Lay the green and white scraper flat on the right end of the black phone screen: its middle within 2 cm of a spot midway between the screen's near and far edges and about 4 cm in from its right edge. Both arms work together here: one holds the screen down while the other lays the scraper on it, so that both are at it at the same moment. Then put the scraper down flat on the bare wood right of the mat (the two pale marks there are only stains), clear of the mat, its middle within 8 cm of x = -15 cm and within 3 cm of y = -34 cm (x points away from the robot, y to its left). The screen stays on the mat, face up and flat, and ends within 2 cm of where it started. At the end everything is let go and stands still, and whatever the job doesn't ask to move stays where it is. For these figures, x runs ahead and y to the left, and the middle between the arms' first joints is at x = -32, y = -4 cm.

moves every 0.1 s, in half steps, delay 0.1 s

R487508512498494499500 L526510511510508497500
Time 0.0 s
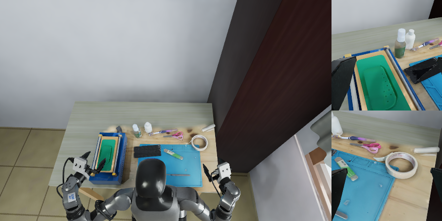C557 R554737332463527589593503538082e555752268 L419721335539522590592497461082e410735267

R473516524496488498500 L554518522519516495500
R471516523497486497500 L560520522519518495500
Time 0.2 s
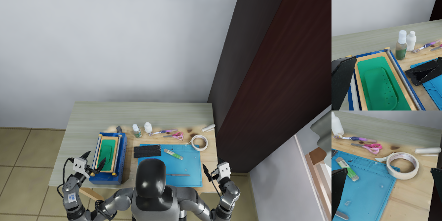C557 R553737333461527588592504539082e555752269 L420721336539517590592498460082e410737268

R469518524495484496491 L568528528515522495500
R468518526498484495491 L570528531518524494500
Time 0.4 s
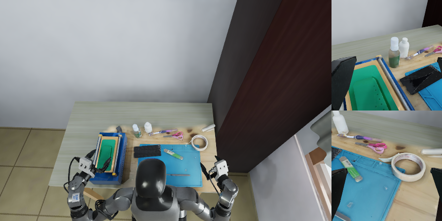C557 R550739335457528586590505543080e556753271 L425723339544511589590499455082e411743269

R468518526498486495495 L572528530517526496500
R469518524498486495495 L572530530512526498500
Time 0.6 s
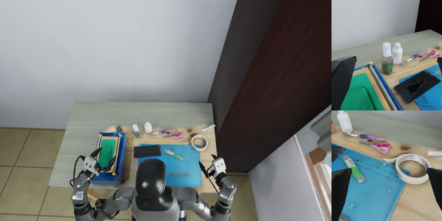C557 R547740337454529584588504547074e556753272 L431724341551504586586500449082e411747271

R469518524495486496495e509494510 L573534532508528501500
R468518526496484494500e510492513 L578536532506530500500
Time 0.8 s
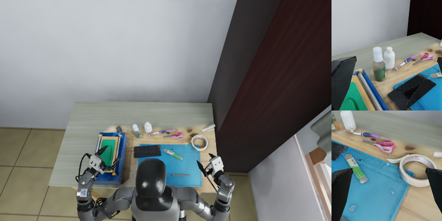C557 R545742339451530582587504550071e556753274 L437727344557501582582502443082e412751274

R465516527497482497495 L577538534503530503500
R465518527497482497495 L577542534497532507500
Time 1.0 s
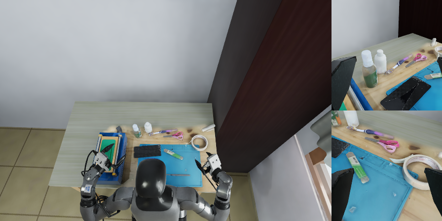C557 R542744342448532579584504554068e557753275 L443730347564499577577503436082e412753277

R471518523498486495500 L568538530496530509500
R467522523496484494500 L563538530491530516500
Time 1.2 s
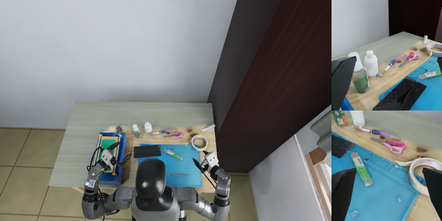C557 R540745344444533576581504558065e558753277 L450733350571501571570504429082e411753281

R462524525496482494500 L561540531487530521500
R458528528495478491493 L558540528482532527500
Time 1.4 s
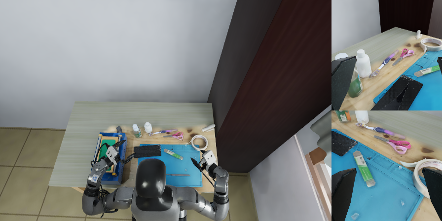C557 R537747346441535573578504562065e558753279 L455736353577506564564506423082e409751286

R459530526493480491493 L548540524480528528500
R462530523493480491494 L538536522481524531500
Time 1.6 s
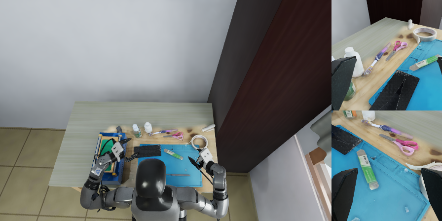C557 R533750348437537568574504567060e559753281 L460739355581516556555507417082e407746292

R464530520493480491500 L533534520480522533500
R465530516492482488500 L527530518480520533500
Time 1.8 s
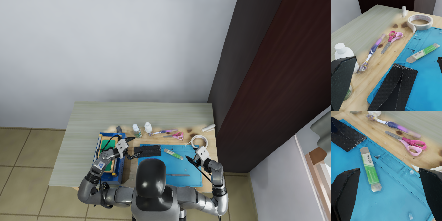C557 R530753350434541563570504571057e560752284 L463742358583528549548509413082e406739298

R465530516492482488500 L524530514478520532500
R467530512492482488500 L519536512477516534500
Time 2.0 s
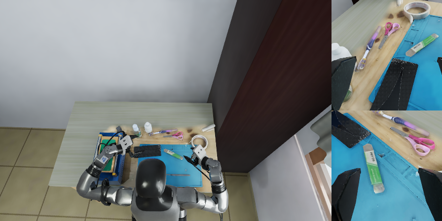C557 R527756351432545558566504575056e561751287 L466742359583537542541511409082e407733303

R469530511493482486500 L511546511475514539500
R470530509493484486495 L504546510477512545500
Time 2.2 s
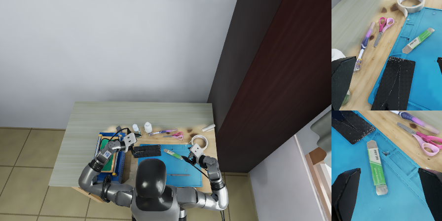C557 R524759352430549553562504578056e561751290 L469744360581547534534509406082e409731310

R470528509493484486495 L499538513481510546500
R481518505497490490500 L494522510489504532500
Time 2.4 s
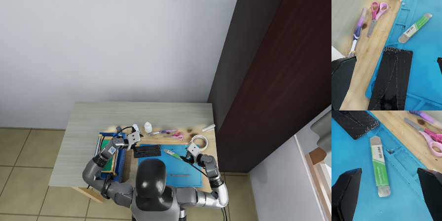C557 R521761353430553548558504581053e561750292 L470748361576559527528507404082e412730316

R485514505497490490500 L494516510491504527500
R484512507499490491500 L497510507494506526500
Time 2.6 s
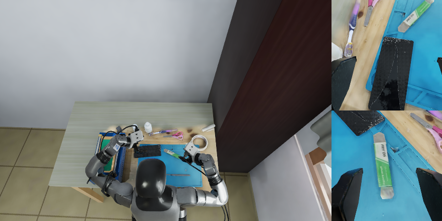C557 R520764353430556544556505583052e562749295 L469751361570568522526505404082e414729321

R482512508499488491500 L503502510498508525500
R489506506500492494500 L499502508499504517500
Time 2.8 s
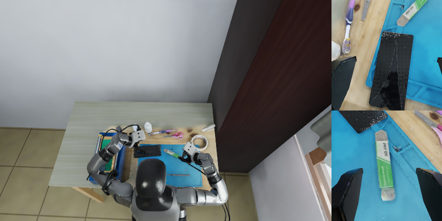C557 R518765354430558541554505584052e561749296 L470752362565573519523505403082e416727323

R491504505500494494500 L499500508498502514500
R491502507502494494500 L501494507501504513500
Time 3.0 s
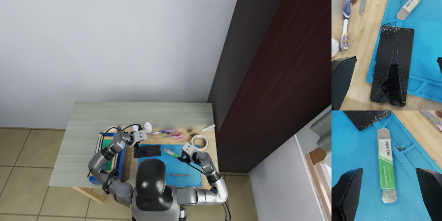C557 R517767354430560539552505585052e561749297 L469753362561577517521504402082e418726325

R491502507502494494500 L503492508503504514500
R491502505502494494500 L501494507501504513500
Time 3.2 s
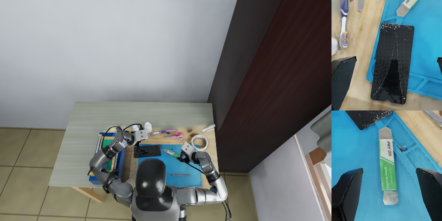C557 R516768354430561537550505586052e561749298 L469754362558580515520504402082e419725326

R491500507502494494500 L501492507502504512500
R491500507503494493500 L501492507502504512500
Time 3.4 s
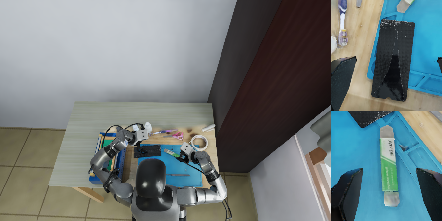C557 R515769354430562536549505587052e561748299 L469754362555582513519503402082e420724327

R495498507502496494500 L501492507503504508500
R500496504 L504488506505502504500
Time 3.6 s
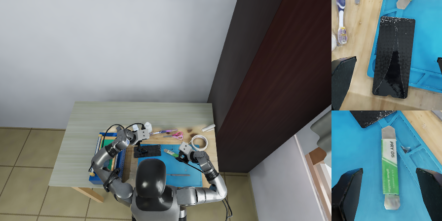C557 R514769354430563534548505588052e561748300 L469755363552584512518503402082e421723328

R502492505 L504486506506502500500
R501490507 L505482504507502499500
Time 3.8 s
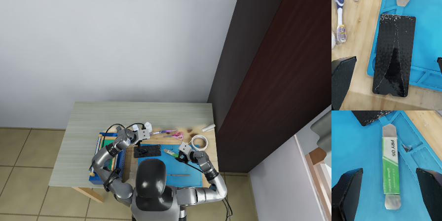C557 R514770354431564534547505588052e561748301 L469755363551585511517502402082e422723328

R500490506 L505482504507502499500
R500490506 L505482504507502499500
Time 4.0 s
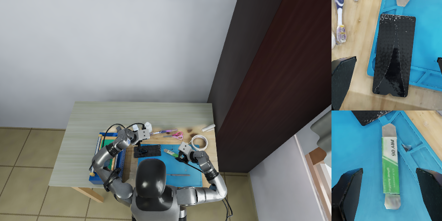C557 R515770354431564534548505588052e561748301 L469755363551585511517503402082e422723328

R500492504 L505486504507502499500
R499492502 L504492502
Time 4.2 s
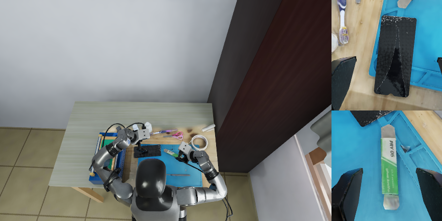C557 R515769355431564534547505588052e561748301 L469754363551585512517504402082e422723328

R499494502 L502496501
hold
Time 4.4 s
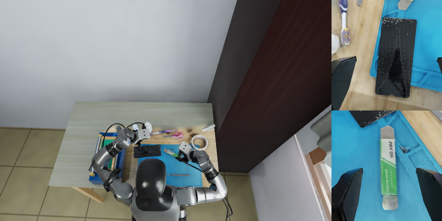C557 R515769355431564534547504588052e561748301 L469753363552585513516505401082e422723328

hold
hold
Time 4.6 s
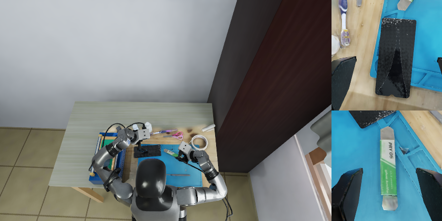C557 R515769355431564535547503588052e561748301 L469753363552585513516505401082e422723328

hold
R486512507 L493528495497506507460
R472524516 L489558489492512514460
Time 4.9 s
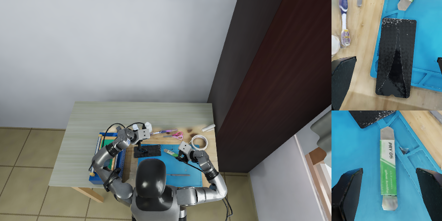C557 R514769355431564535547503588052e561748302 L469753363552585513516506401075e422723328

R472526515 L490560487492512514460
R478532511 L488564487492514514460
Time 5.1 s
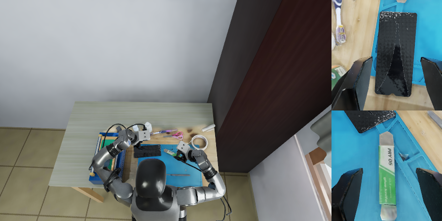C557 R512770357431563535547502588052e560749303 L468758363549587510513504401042e421724328

R478534511 L485570485492518514471
R481528509 L486560488494514510489
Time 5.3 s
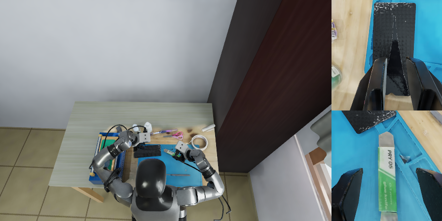C557 R510772358431564535547503588052e558750304 L467764362546589507509503400013e421726328

R488526504 L486552488496514509500
R495522502 L483548489497512507500
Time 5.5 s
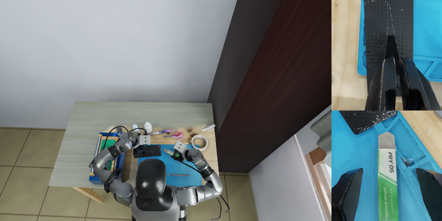C557 R509775358431564535548503588052e557752305 L466769361543590503504501400004e421728328

R494520500 L481548488495512507500
R496518500 L484540491496510505500
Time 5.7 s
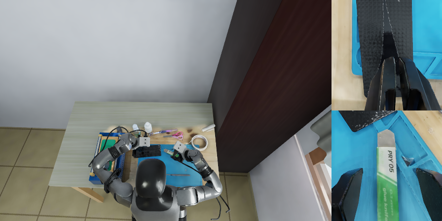C557 R509776359432564535548503588052e557752305 L464773360541591500500500400004e420730327

R494516498 L492532494498506504500
R496514498 L495528496
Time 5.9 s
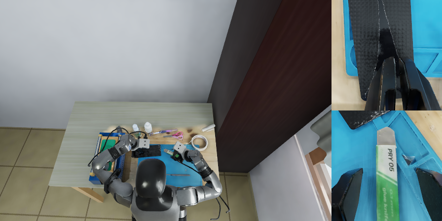C557 R509777359432564535548503588052e557753305 L463776359540592499497500400004e419731327

R496512498 L499524497
R496510498 L501518498
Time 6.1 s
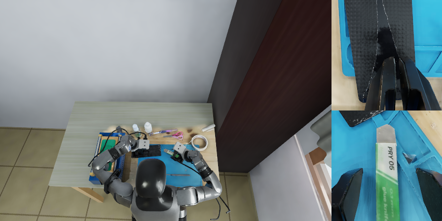C557 R509778359432564535548503588052e557753304 L463778359539592499497500400004e419732326

R494508498499498502491 L499516497
R494506498499498502491 L497516497
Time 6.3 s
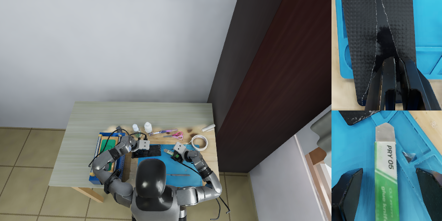C557 R509779359432564535548503588050e557753304 L463779359539592499497500400004e419733326

R494506498499498502495 L497518497
R494506498 L497518497
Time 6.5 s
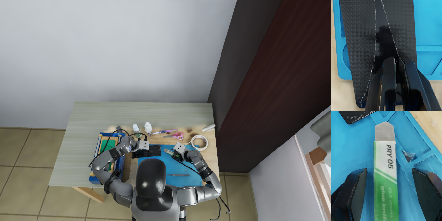C557 R509779359432564535548502588044e557753304 L463781359539592499497500400004e419733326

R495506496 L499516497
R497504497499498502468 L499514497
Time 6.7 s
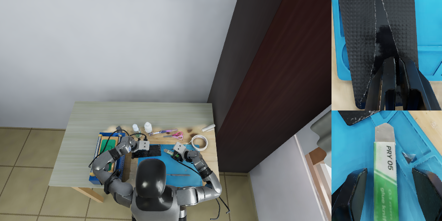C557 R508779359431563536547502588044e557753304 L463781359540592499496500400004e419733326

R497506497497498501468 L497512497
R497506497497498501481 L496512494
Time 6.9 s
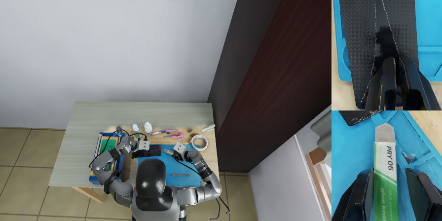C557 R508779359431563536547502588026e557753304 L463781359540592499496501400004e419734326

R497504497498500499492 L496512494
R498504495498500499492 L496512494
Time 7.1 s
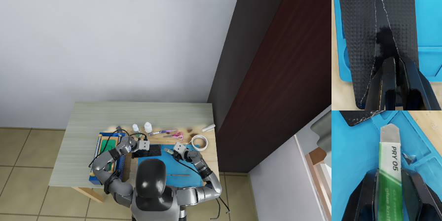C557 R508779359431563535547502588021e557754304 L463781359540592499496501400004e419734326

R500504496498500499492 L496512494
R500504496 L496512494
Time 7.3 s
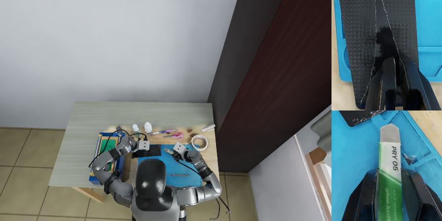C557 R508779359431563536547502588021e557754304 L463781359540592499496501400004e419734326

R499504497 L496512494
R499504497 L496512494
R499504497 L496512494
R499504497 L496512494
R499504497 L496512494
R501504498 L496512494
R501504498 L496512494
R500504496 L496512494
R502504496 L496512494
R501502498 L496512494
L496512494
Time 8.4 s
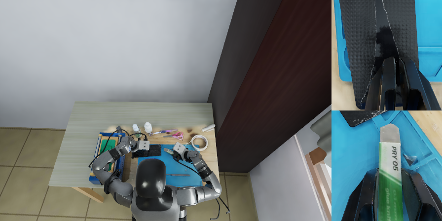C557 R508779359431563535547501588021e556754304 L463781359540592499496501400004e419734326

L496512494
R489470500497496501490 L496512494
R478438502497494501490 L496512494
R451440508500486500490 L496512494
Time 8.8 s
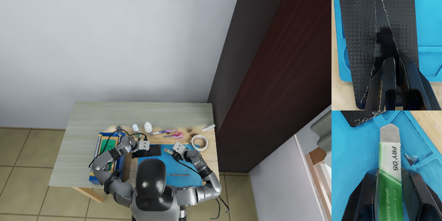C557 R507778359431564533546504589021e556753306 L463781359540592499496501400004e419734326

R432452518508480501490 L496512494
R421476519506478502490 L496512494
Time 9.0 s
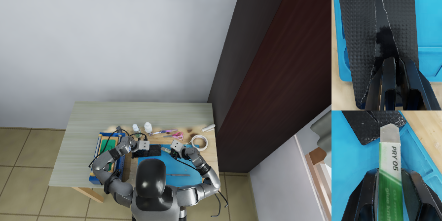C557 R503773359429564529542504591021e555752311 L463781359540592499496501400004e419734326

R421492519504478502490 L496512494
R425496523504478500490 L496512494
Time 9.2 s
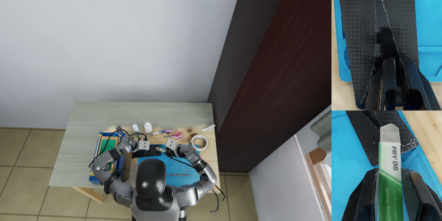C557 R495772360427564524535505594021e551752316 L463781359540592499496501400004e419734326

R434496523506480500490 L496512494
R447492519508484501490 L496512494
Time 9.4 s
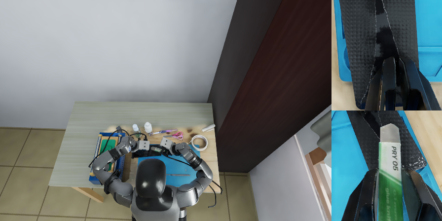C557 R489773361426564518528506596021e547751321 L463781359540592499496501400004e419734326

R463504517508490501490 L496512494
R474508515508494501490 L496512494
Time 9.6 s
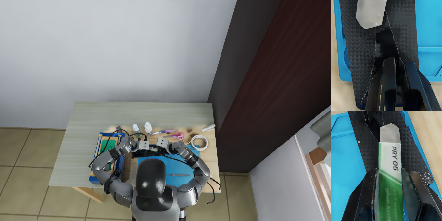C557 R485774362425565514524507597021e544751323 L463781359540592499496501400004e419734326

R481508516509496504490 L496512494
R485504515509496504490 L496512494
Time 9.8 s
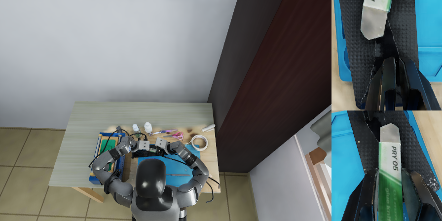C557 R483777362425565513523507597021e543752324 L463781359540592499496501400004e419734326

R487500516509496504490 L496512494
R488494514509496504490 L496512494
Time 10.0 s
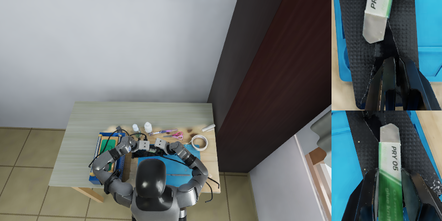C557 R482778362425565513522507597021e542753323 L463781360540592499496501400004e419734326

R491496511507498503490 L496512494
R495500511508500501490 L496512494
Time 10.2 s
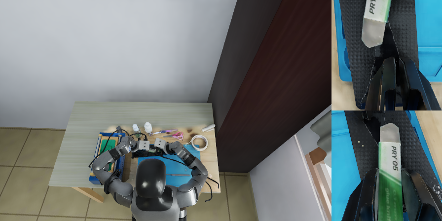C557 R481779363424564512521506598020e542753324 L463781360540592499496501400004e419734326

R498504510506500500490 L496512494
R499508508 L496512494
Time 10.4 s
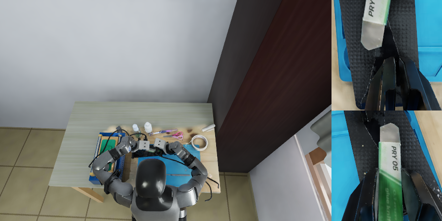C557 R481779363424563513520504598020e541753323 L463781360540592499496501400004e419734326

R501506507 L496512494
R502506505 L496512494
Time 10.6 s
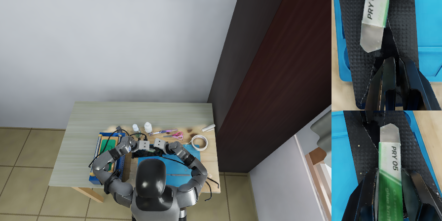C557 R480779363423562513519503598020e541754323 L463781360540592499496501400004e419734326

R504504506 L496512494
R504504506 L496512494
